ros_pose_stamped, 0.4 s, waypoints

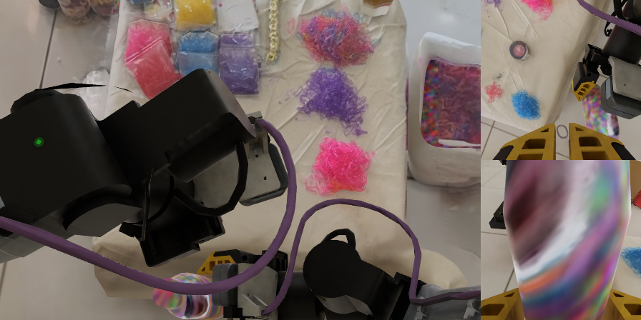R 90 57 288, -2 95 -32, 100 5 8, 47. L 155 58 452, 13 -28 -95, -92 -39 -1, 5. Camera 1 3 1080, 31 3 -95, 6 -100 -1
right_pose: {position: {x: 0.0901, y: 0.0572, z: 0.2879}, orientation: {x: -0.544, y: -0.603, z: -0.424, w: 0.400}}
right_gripper: {position: 0.0470}
left_pose: {position: {x: 0.1546, y: 0.0582, z: 0.4522}, orientation: {x: 0.822, y: -0.548, z: 0.132, w: 0.079}}
left_gripper: {position: 0.0052}

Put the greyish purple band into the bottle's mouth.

right_pose: {position: {x: 0.0899, y: 0.0572, z: 0.2877}, orientation: {x: -0.544, y: -0.603, z: -0.423, w: 0.401}}
right_gripper: {position: 0.0035}
left_pose: {position: {x: 0.0807, y: 0.0915, z: 0.4446}, orientation: {x: 0.810, y: -0.563, z: 0.130, w: 0.096}}
left_gripper: {position: 0.0000}
